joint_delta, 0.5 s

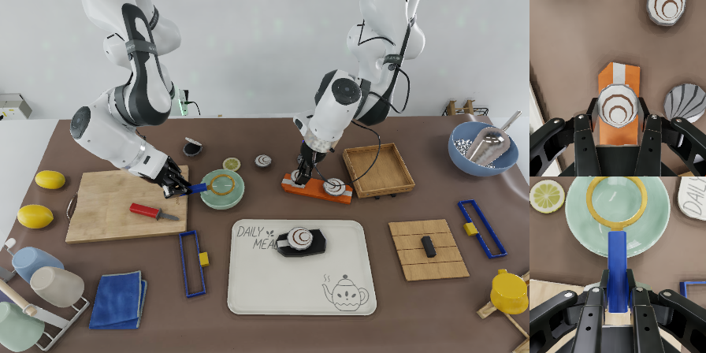R joints 26 4 -20 -128 38 124 -118, 502 -242 86, -9 49 -87, 98 21 1, 20. L joints -17 4 -20 -129 -14 137 82, 448 90 61, -3 -20 -98, -97 25 -2, 51. Camera 1044 -44 891, -58 3 -81, 3 100 1

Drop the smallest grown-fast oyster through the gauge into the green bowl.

R500500500500500500500480 L458539477595560481220459
